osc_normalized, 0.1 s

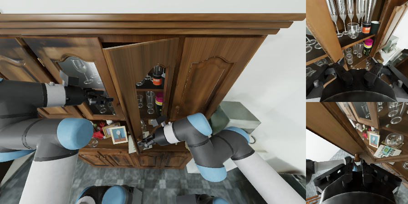R 203 147 526, 1 75 -66, 73 -46 -50, 20. L 339 339 701, 71 -47 -52, -54 -84 1, 85. Camera 17 81 960, 75 6 -66, 8 -100 0

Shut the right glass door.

[0.060, 0.089, -0.004, -0.002, 0.001, -0.084, 0.99, -0.025, 0.073, -0.188, 0.027, 0.031, -0.043, -1.00]
